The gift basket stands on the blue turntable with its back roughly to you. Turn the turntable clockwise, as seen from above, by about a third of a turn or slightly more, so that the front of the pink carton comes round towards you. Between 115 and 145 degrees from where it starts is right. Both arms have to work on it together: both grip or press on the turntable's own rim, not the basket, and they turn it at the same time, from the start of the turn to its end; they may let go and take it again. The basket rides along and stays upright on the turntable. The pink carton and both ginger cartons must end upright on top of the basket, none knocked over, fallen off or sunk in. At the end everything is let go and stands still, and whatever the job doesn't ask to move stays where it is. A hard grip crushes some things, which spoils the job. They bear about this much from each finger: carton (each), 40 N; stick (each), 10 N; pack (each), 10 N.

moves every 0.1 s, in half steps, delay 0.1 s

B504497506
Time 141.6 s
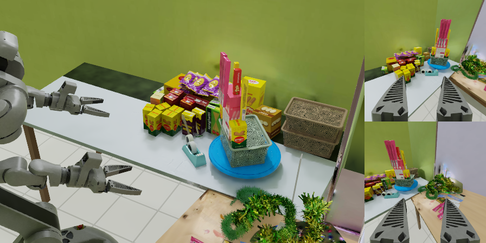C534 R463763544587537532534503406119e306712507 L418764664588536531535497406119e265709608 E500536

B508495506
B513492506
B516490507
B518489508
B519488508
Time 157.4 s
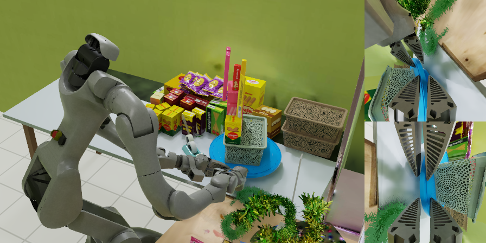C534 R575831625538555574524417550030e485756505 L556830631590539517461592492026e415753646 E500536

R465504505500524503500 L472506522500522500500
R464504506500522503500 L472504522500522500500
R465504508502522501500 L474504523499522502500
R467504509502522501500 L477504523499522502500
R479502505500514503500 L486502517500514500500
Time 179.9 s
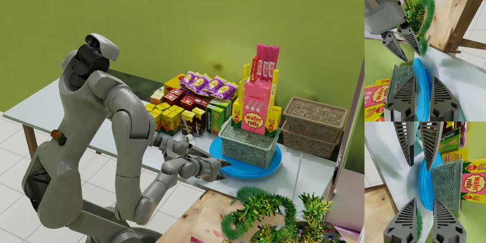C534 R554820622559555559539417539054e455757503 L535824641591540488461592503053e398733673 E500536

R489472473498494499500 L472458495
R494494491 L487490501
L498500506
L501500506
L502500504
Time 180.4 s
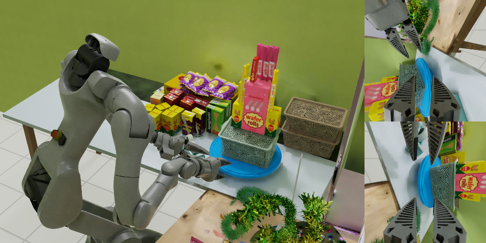C534 R553815618557555561538417540054e455755497 L531817640591540491460592502053e392730674 E500536

hold
hold
hold
hold
hold
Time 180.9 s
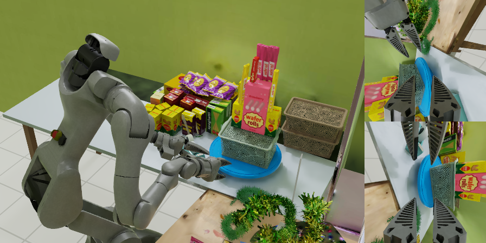C534 R553815618557555561538417540054e455755497 L531818641591540492460592502053e392730674 E500536

hold
hold
hold
hold
hold
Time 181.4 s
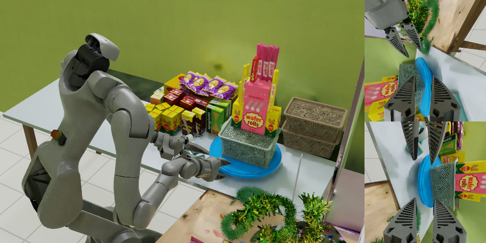C534 R553815618557556561538417540054e455755497 L531818641591540492460592502053e392730674 E500536

hold
hold
hold
hold
hold
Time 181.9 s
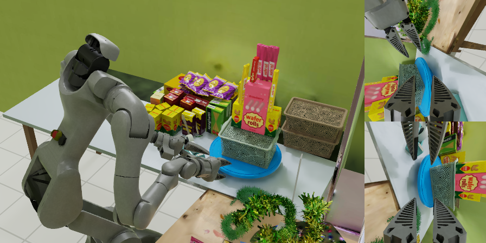C534 R553815618557556560538417540054e455755497 L531818641591540492460592502053e392730674 E500536

done
